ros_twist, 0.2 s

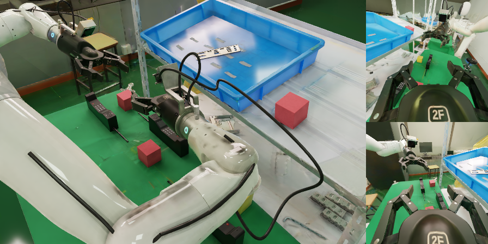R 387 -65 344, 21 96 -19, 98 -22 -1, 94. L 362 69 336, 20 -96 -18, -96 -23 17, 95. Camera 2 -675 817, 49 59 -64, 77 -64 -1

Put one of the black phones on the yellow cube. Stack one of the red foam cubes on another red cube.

right_twist: {linear: {x: 0.048, y: 0.023, z: -0.084}, angular: {x: -0.37, y: -0.03, z: 0.03}}
right_gripper: {position: 0.085}
left_twist: {linear: {x: 0.066, y: 0.104, z: -0.078}, angular: {x: 0.23, y: 0.43, z: 0.29}}
left_gripper: {position: 0.095}
